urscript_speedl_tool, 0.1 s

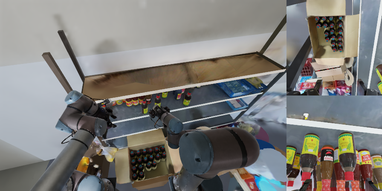R 79 793 591, -32 51 80, -93 0 -37, 87. L -201 704 424, 51 86 6, -12 0 99, 61. Camera 992, -2 73 68, 100 2 0

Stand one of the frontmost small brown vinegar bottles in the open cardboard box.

speedl(in_tool([0.020, 0.043, 0.057, -0.03, -0.09, -0.04]), a=5) # right
rq_move(1) # right
speedl(in_tool([-0.011, 0.000, 0.038, 0.12, 0.00, 0.27]), a=5) # left
rq_move(90) # left
